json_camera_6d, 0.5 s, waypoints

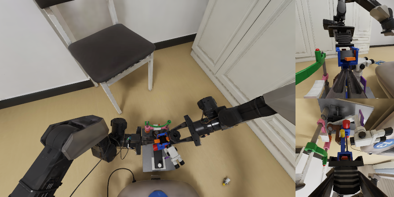R 115 158 471, -85 41 32, 21 84 -51, 42. L 32 201 525, 98 8 16, 1 86 -52, 2. Camera 823, 0 -51 -86
{"right": {"position": [0.115, 0.158, 0.471], "rotation": [0.476, 0.365, 0.800, 0.210, 0.837, -0.506], "gripper": 0.042}, "left": {"position": [0.032, 0.201, 0.525], "rotation": [0.182, -0.510, -0.841, 0.015, 0.856, -0.516], "gripper": 0.002}}

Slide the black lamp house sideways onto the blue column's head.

{"right": {"position": [0.109, 0.158, 0.468], "rotation": [0.479, 0.363, 0.800, 0.211, 0.837, -0.506], "gripper": 0.026}, "left": {"position": [0.032, 0.201, 0.525], "rotation": [0.185, -0.510, -0.840, 0.015, 0.856, -0.517], "gripper": 0.002}}
